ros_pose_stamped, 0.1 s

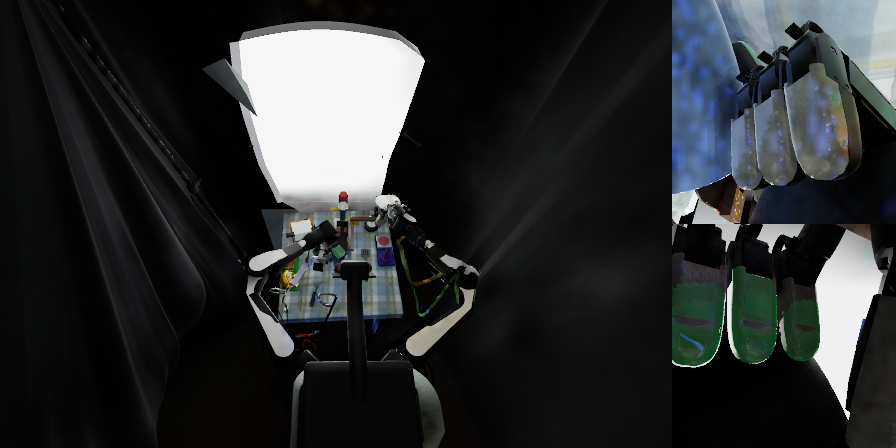R 586 -140 131, 4 71 -71, -100 3 -2, 14, tips 50 97 67, 58 65 76, 27 85 -5, 45 78 -12, 57 80 -32. L 415 16 51, -11 -79 -60, 45 50 -74, 70, tips 33 -122 76, 39 -28 84, 18 -76 6, 34 -76 -8, 49 -75 -21. Camera -171 38 1256, 55 -1 -84, -1 -100 0
right_pose: {position: {x: 0.5857, y: -0.1396, z: 0.1310}, orientation: {x: -0.644, y: 0.663, z: 0.260, w: 0.280}}
right_gripper: {position: 0.0136}
right_thumb: {thumb_x: 0.0498, thumb_y: 0.0971, thumb_z: 0.0668}
right_index: {index_x: 0.0583, index_y: 0.0655, index_z: 0.0761}
right_middle: {middle_x: 0.0271, middle_y: 0.0849, middle_z: -0.0045}
right_ring: {ring_x: 0.0450, ring_y: 0.0781, ring_z: -0.0121}
right_little: {little_x: 0.0565, little_y: 0.0805, little_z: -0.0317}
left_pose: {position: {x: 0.4153, y: 0.0155, z: 0.0513}, orientation: {x: 0.233, y: 0.864, z: -0.444, w: 0.053}}
left_gripper: {position: 0.0697}
left_thumb: {thumb_x: 0.0332, thumb_y: -0.1217, thumb_z: 0.0757}
left_index: {index_x: 0.0386, index_y: -0.0277, index_z: 0.0842}
left_middle: {middle_x: 0.0184, middle_y: -0.0760, middle_z: 0.0055}
left_ring: {ring_x: 0.0336, ring_y: -0.0755, ring_z: -0.0079}
left_little: {little_x: 0.0485, little_y: -0.0753, little_z: -0.0211}

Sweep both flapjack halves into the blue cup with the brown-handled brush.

right_pose: {position: {x: 0.5868, y: -0.1388, z: 0.1316}, orientation: {x: -0.644, y: 0.662, z: 0.260, w: 0.281}}
right_gripper: {position: 0.0000}
left_pose: {position: {x: 0.4153, y: 0.0155, z: 0.0513}, orientation: {x: 0.232, y: 0.863, z: -0.445, w: 0.053}}
left_gripper: {position: 0.0264}
left_thumb: {thumb_x: 0.0332, thumb_y: -0.1218, thumb_z: 0.0757}
